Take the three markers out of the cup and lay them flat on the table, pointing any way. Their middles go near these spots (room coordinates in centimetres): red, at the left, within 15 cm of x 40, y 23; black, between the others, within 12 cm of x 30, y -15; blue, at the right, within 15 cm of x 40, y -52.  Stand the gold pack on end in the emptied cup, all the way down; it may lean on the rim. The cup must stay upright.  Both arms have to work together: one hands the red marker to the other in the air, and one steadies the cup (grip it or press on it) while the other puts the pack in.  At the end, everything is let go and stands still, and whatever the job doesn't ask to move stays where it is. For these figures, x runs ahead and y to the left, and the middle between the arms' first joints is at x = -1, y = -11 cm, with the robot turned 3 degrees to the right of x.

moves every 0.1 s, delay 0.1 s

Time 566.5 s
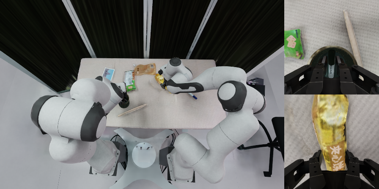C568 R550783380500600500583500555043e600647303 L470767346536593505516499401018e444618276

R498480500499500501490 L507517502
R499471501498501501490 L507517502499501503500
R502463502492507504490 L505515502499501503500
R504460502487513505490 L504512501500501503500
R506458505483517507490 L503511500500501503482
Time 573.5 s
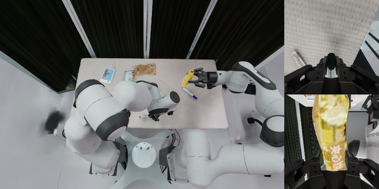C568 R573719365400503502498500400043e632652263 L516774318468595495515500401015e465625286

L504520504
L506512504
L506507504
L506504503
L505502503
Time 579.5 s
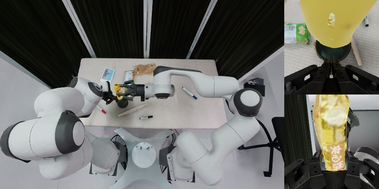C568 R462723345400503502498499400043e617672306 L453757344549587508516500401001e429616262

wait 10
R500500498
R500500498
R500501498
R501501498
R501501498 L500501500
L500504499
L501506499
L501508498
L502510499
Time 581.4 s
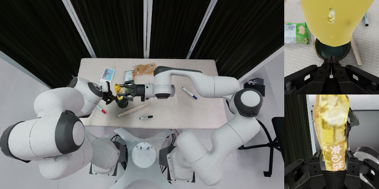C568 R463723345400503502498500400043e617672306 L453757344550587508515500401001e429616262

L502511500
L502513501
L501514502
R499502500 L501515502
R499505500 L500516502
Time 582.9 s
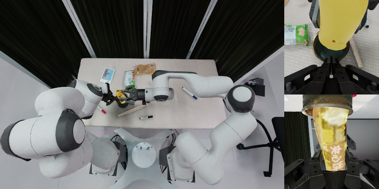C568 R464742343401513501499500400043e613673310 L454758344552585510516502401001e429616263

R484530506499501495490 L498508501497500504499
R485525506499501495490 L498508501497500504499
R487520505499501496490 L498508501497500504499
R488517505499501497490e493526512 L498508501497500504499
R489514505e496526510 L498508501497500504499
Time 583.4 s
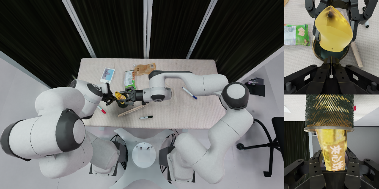C568 R462749344402521501499501400043e609674314 L454758344552585510516502401001e429616263

R490511504 L498508501497500504499
R489508504 L498508501497500504499
R489508504498501502490 L498508501497500504499
R489507504498501502490 L498508501497500504499
R488506503498501503490 L498508501497500504499
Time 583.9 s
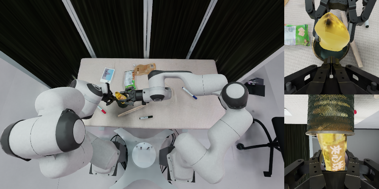C568 R462751345403524502499502400043e608675315 L454758344552585510516502401001e429616263

R489505500498501503490 L498508501497500504499
R492504498498500503490 L498508501497500504499
R495503497498500503490 L498508501497500504499
R498501497 L498508501497500504499
R500500497 L498508501497500504499
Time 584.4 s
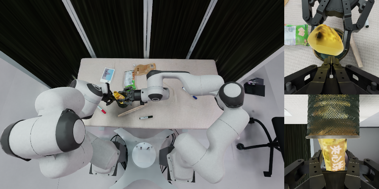C568 R459752346402521502498500400043e607680316 L454758344552585510516502401001e429616263

R501500497 L499508501497500503499
R502500497 L500508501497500503499
R502500497 L500507501497500503499
R502500497 L500507501497500503499
R502500497500499499524 L500507501497500503499
R502500497500499499524 L500507501497500503499
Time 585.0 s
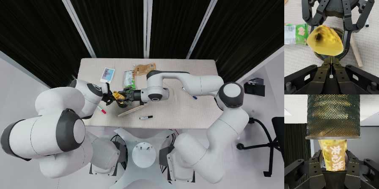C568 R459752346402520502498500400043e608682317 L454758344552585510516502401001e429616263

R502500497499500499524 L500507501497500503499
R502500497499500499516 L500507501497500503499
R502499498 L500507501498501503499
R501498499 L500507501498501503499
R502498500 L500507501498501503499
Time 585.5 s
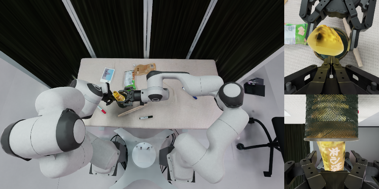C568 R459753345402521502498500400066e608682317 L454758344552585509516501401001e429616263

R502498501 L500507501498501503499
R502497501 L500507501498501503499
R501497501 L500507501498501503499
R501497501 L500507501498500503499
R502498500 L500507501498500503499
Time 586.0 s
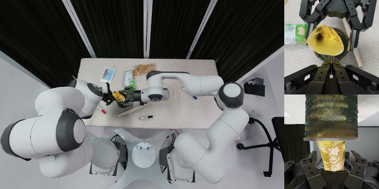C568 R459752345402521502498500400066e608682316 L454758344552585509516501401001e429616263

R507497500 L500507501498500503499
R512496500 L500507501498500503499
R523492500 L498503500498500503499
R533488500 L496499500498500503499
R542480499 L487486500498500503540
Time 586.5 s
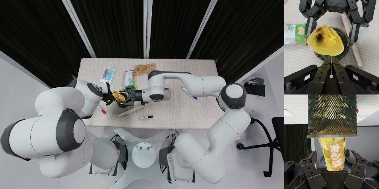C568 R462751346402521503497499400066e611680314 L453758344551585509515501401001e429616262

R548473497 L479473501499500502540
R553464495501497499500 L466456503500499499540
R555459493501497498500 L457441505502498497535
R546466491501497497500e510433444 L460442505504497497522
R536475490501497496500 L468449504504497497509
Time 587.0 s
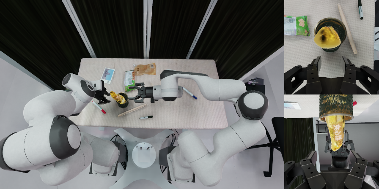C568 R482737347402518505495499400066e621664298 L440748343548588504513497401051e427617254

R520489490501496496500 L484466503503498498500
R507496492501496498500 L496480502
R500500495501496499500 L501490501
R497500497501496500500 L502493501
R497499498501497500500 L502493501
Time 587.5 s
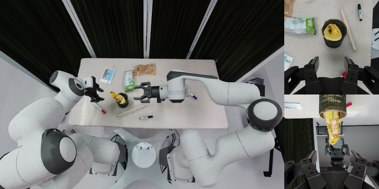C568 R487734345402521504495499400066e622654288 L436742344550587507515499401050e426618245

R498499499501497500500 L501493502
L500494501
L499495501
R499502502 L499497500
R499502503 L500498499
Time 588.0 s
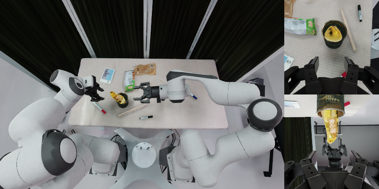C568 R487733344402521502498499400066e621653288 L436740344549587507515499401050e426618244

R499501504
R499499504
R500498504 L501501499
R500498503 L501502499
L501502499
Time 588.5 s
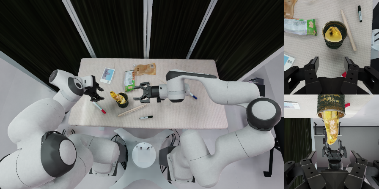C568 R486734344402522501498500400066e620652289 L436739344550587507515499401050e426618244

L501502499
L501502499
L501502499
L501502499
hold
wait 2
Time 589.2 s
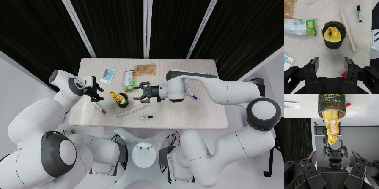C568 R486734345402521502498500400066e620652289 L436740344550586507515499401050e426618244

hold
hold
hold
hold
hold
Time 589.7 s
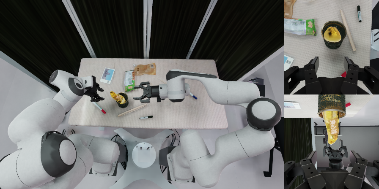C568 R486734345402521502498500400066e620652289 L436740344550586507515499401050e426618244

hold
hold
hold
hold
hold
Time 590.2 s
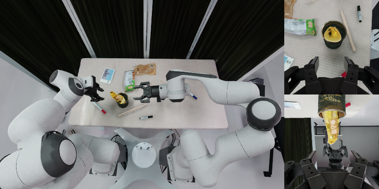C568 R486734345402521502498500400066e620652289 L436740344550587507515499401050e426618244

done
